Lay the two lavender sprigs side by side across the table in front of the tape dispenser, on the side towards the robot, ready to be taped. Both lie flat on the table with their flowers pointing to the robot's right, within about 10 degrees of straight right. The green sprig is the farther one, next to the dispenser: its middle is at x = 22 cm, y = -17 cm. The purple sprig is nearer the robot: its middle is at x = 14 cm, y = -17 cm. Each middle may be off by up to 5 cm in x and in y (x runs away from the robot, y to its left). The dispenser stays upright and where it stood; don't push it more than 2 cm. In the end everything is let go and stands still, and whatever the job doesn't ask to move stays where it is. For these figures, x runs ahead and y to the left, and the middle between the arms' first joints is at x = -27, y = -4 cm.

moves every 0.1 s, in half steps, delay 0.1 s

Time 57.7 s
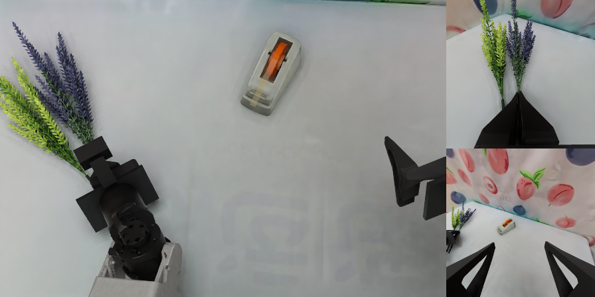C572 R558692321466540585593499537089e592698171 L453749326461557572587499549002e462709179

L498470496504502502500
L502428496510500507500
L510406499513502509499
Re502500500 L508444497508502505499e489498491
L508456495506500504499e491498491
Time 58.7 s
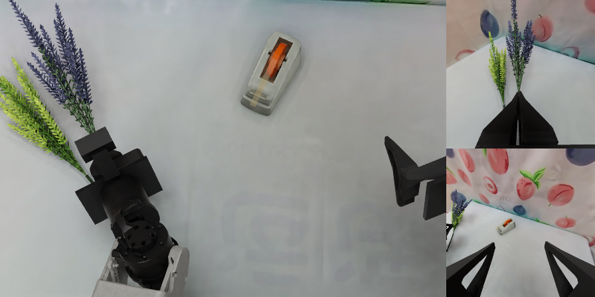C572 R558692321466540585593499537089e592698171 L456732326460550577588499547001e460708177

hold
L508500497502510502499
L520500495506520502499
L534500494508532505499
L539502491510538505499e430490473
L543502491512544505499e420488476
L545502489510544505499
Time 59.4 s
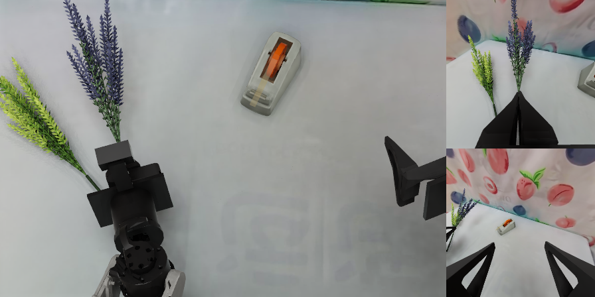C572 R558692321466540585593499537089e592698171 L464732325479544587597498524001e449707173

L545502489508544503499
L545500491510544503499
L522498498506526502499
L504500500502508502499
L500498502
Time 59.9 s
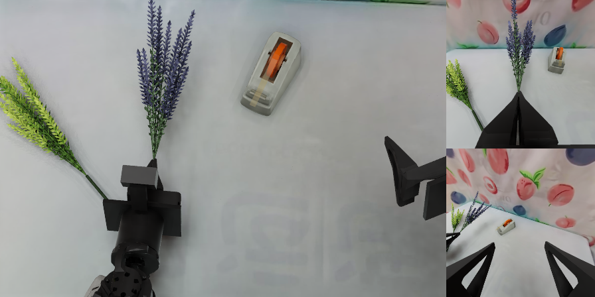C572 R558692321466540585593499537089e592698171 L475734322508539592600500491001e431704171

L502496504
L500496504
L500496504
L500496502
hold
L504498502500502500499e498502504
L516498507500506498499e497502510
L531496512502514498499e495506518
L549496518504522498499e490508527
L559498518504528500499e487510535
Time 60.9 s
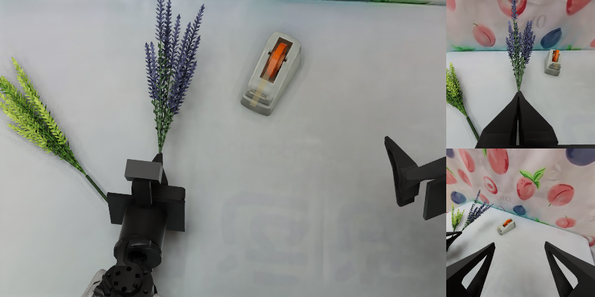C572 R558692321466540585593499537089e592698171 L479733324513538592599499486001e431705174

L569496521504532500499e485510543
L573494519504536502499e480510551
L579496516504542502499e478510557
L581498512504544504499e476510560
L580504506502544506499e475508564
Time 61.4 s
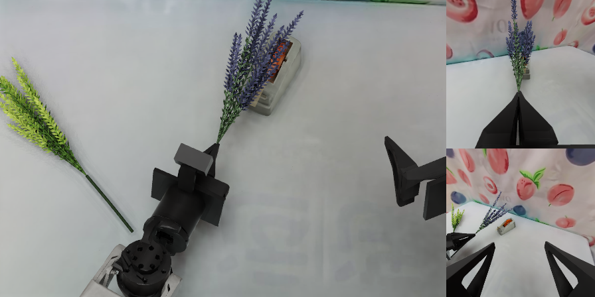C572 R558692321466540585593499537089e592698171 L499732327543534584589499455001e428708184

L578504500502548506499e475506568
L571508495500548506499e475504568
L559514490499546510499e473500570
L551516484499546512499e473498568
L542518479497546512499e473496566
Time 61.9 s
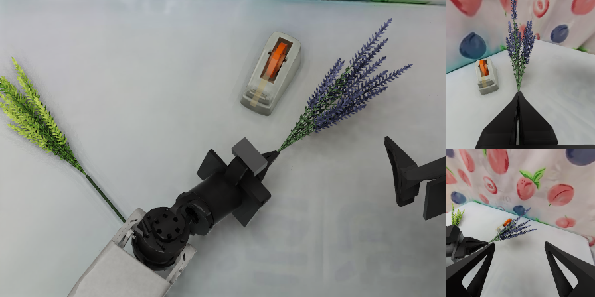C572 R558692321466540585593499537089e592698171 L520734324572537558562502422001e422709200

L530522480495544512499e475494564
L517524481495540514499e475492562
L507524480495536514499e476490556
L501522480495532514499e476490550
L495522484495528514499e481490545
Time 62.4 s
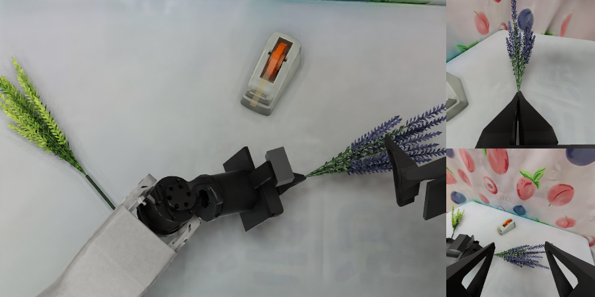C572 R558692321466540585593499537089e592698171 L528739316585546526528503404001e417708215

L491520485495524512499e483490539
L489516489495518510499e486490531
L488512493495514508499e488492523
L490510495498508506499e493496514
L492506499e496498506
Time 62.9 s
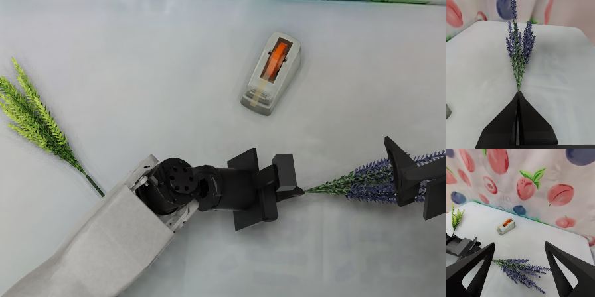C572 R558692321466540585593499537089e592698171 L528742313584553509511501401001e414706223

L494506498
L496506496
L496504496
L496504498
L496504496
L496504496
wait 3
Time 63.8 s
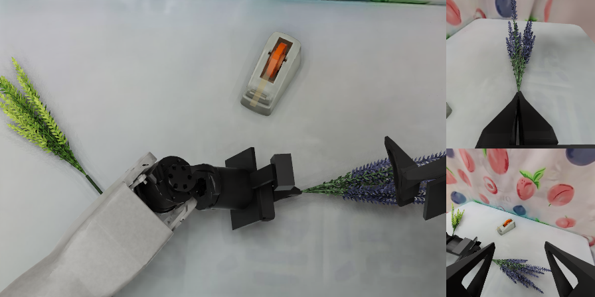C572 R558692321466540585593499537089e592698171 L527743313583554509510501400001e414705223

hold
L500514500500500502499
L500530500500500506499
L500534502500500506499
L502528502500500504499
L502510506500500502519
L499506508502498502519
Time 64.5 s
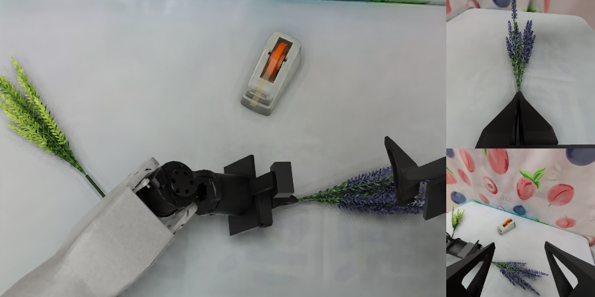C572 R558692321466540585593499537089e592698171 L526749311582558506508499400003e414705223

L495486508502492500514
L487468507502488498500
L476458504500478494510
L464462499501470492509
L453482491500466494505
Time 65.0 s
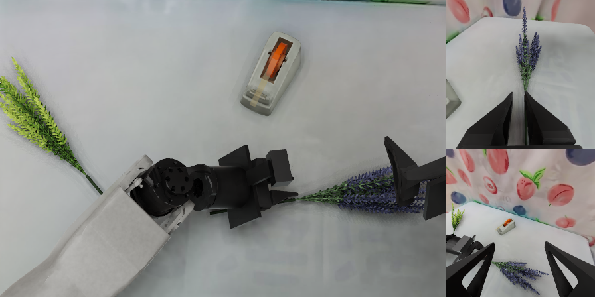C572 R558692321466540585593499537089e592698171 L524741315582555517520502402024e413705219

L453492487498464494500
L457496487498462494500
L459496487498464494500
L459496489500464494500
L456496493500462496500
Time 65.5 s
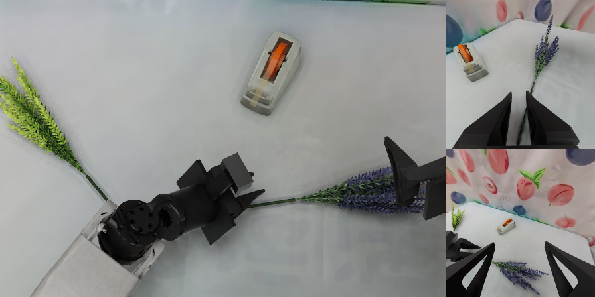C572 R558692321466540585593499537089e592698171 L510738315573552544551502414026e412705200

L461496491500462494500
L463496489500464494500
L461498491500462494500
L458496495500460496500
L458496495498460496500
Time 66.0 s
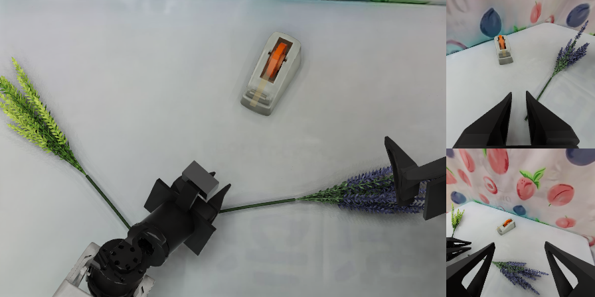C572 R558692321466540585593499537089e592698171 L497737316555549568577502436026e419704182

L458496495498460496500
L454500495498458496500
L450502496498458498500
L452502497498456498500
L450500498498456498500
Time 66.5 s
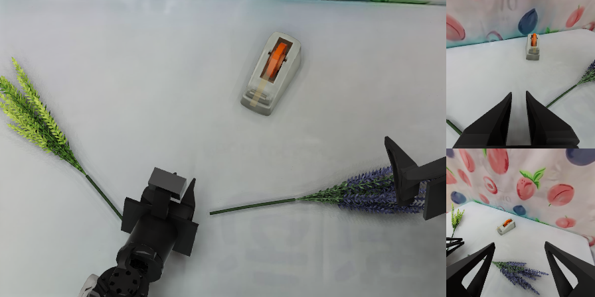C572 R558692321466540585593499537089e592698171 L484737316527549583595501468026e434704169

L450500498496454498500
L446500498496452498500
L444500498494452498500
Re502500500 L470500498496472496500e548498497
Re500500500 L494500500498490498500e492502503
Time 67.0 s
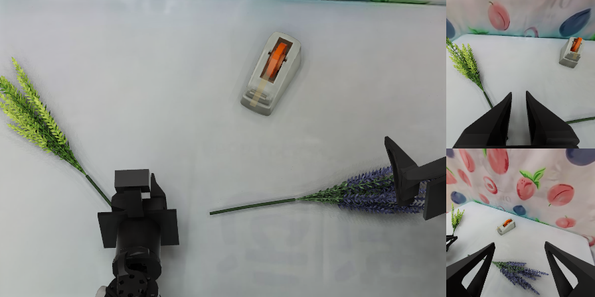C572 R558692321466540585593499537089e592698171 L470737317494551586600500507026e454703163

L472502500498478500500
Re500500500 L466500502498480502500e508504507
Re500500500 L488496503500490498500e489504509
Re500500500 L510498503e461506509
L466502504498478500500
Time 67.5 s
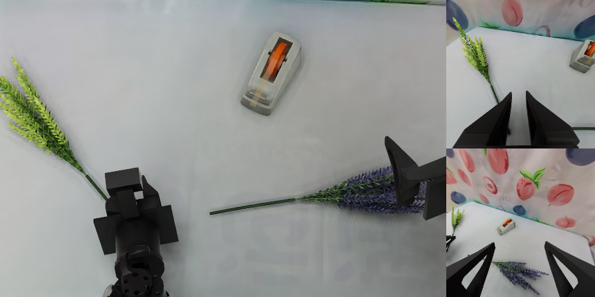C572 R558692321466540585593499537089e592698171 L468738315486554583598499517026e456703164

Re500500500 L462500505498478502500e511506513
Re500500500 L490498503498488498500e493506512
Re500500500 L516498503e465504512
L466502502498478500500
Re500500500 L460500505498478502500e513506513
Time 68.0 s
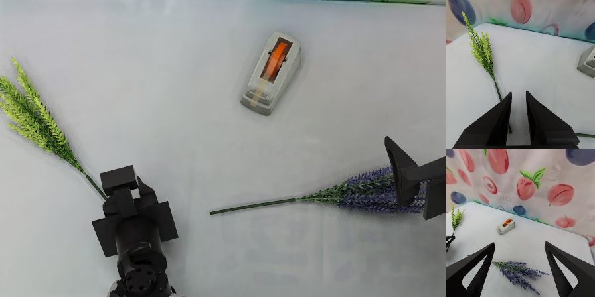C572 R558692321466540585593499537089e592698171 L463739315477556580596499528026e453704166

L471504506496476498500
Re500500500 L498504506498488494500e517504511
Re500500500 L492502501500492498500e489504509
L482504501498486498500
Re500500500 L476504502498486500500e509504511
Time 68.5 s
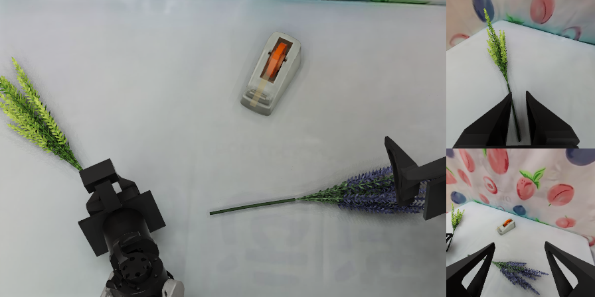C572 R558692321466540585593499537089e592698171 L458739316466558574591499542026e456706169

L484510503498488500500e519504509
L492514503500490498500
L494514502500492498500
L498506500
hold
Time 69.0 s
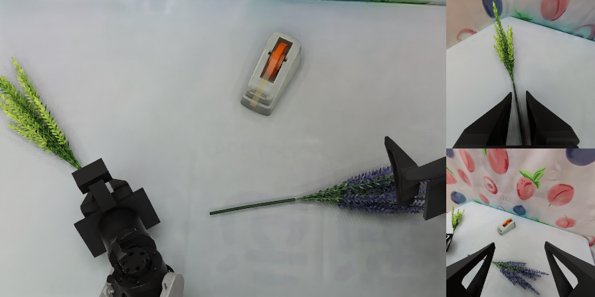C572 R558692321466540585593499537089e592698171 L454742316461559571587500549026e458706170

L496496502
L498498502
hold
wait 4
L489506507500492500500
L481512517500486500500
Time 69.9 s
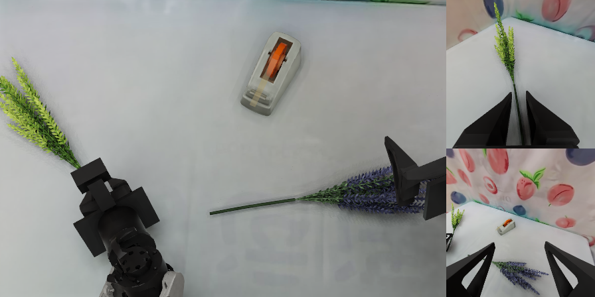C572 R558692321466540585593499537089e592698171 L454742316459558570586500550026e459706171

L474520526500484498500
L471526534500484498500
L474526528500490500500
L484522523
L489520515e519502513
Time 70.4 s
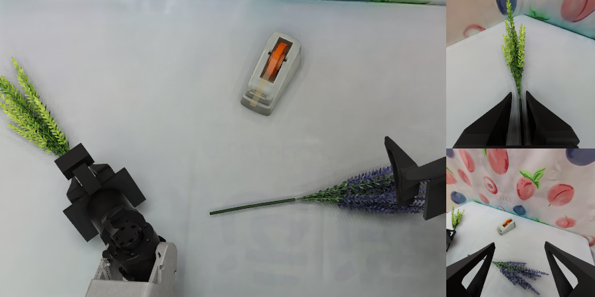C572 R558692321466540585593499537089e592698171 L446747322451558565579500561026e464709179

L493520512e523500510
L498516502498500500473
L504512498498500498473
L508512499498502498487
L508514499498504498494
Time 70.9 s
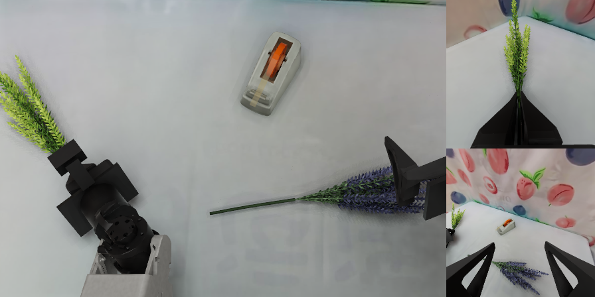C572 R558692321466540585593499537089e592698171 L443749324449557564578500562006e467709180

L510472499502508502494
L514432501508514505494e492494475
L518410501513516509494e494492473
L514410499513510511494
L508456495506506506494
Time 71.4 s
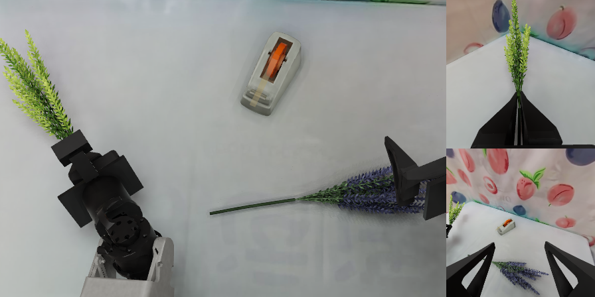C572 R558692321466540585593499537089e592698171 L447735326453551572583498555006e466708178

L502486496
L496498496
L496500496
L496500496
hold
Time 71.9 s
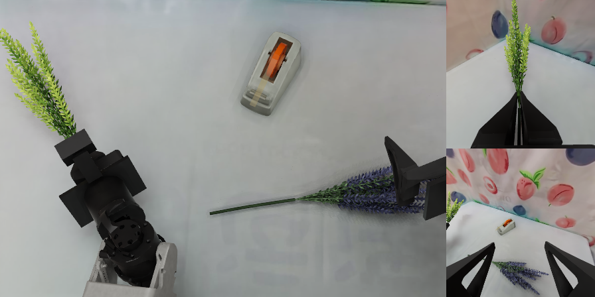C572 R558692321466540585593499537089e592698171 L449732325454549574585498553006e465708177

hold
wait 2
L512500501502508500494
L522500502504518502494
L534500502508530505494
L544500503510538505494
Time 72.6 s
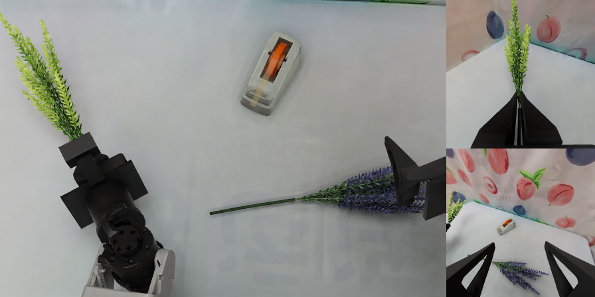C572 R558692321466540585593499537089e592698171 L452733325460548578589499546006e460708175

L548502503510542507494
L550502504510544507494
L552500504510546503494
L552500506508546503494
L526500504504526502494
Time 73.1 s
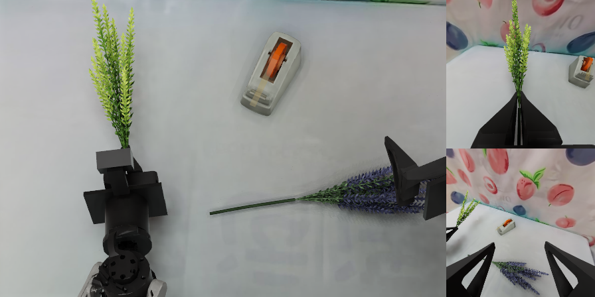C572 R558692321466540585593499537089e592698171 L466733326493540591600499508006e441706172

L504498502502506502494
L500494506
L504496504
L502496504
L502496504
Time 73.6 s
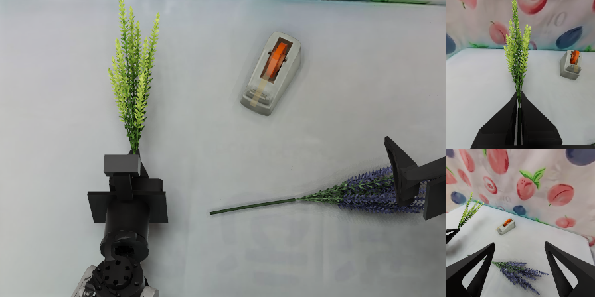C572 R558692321466540585593499537089e592698171 L468734325500539592600500500006e434705172

L502496504
L500498502
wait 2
L504500500500502500495e498500502
L512500505500506498495e496502506
L523500512502510498494e493504514
L537498519502514498495e492506524
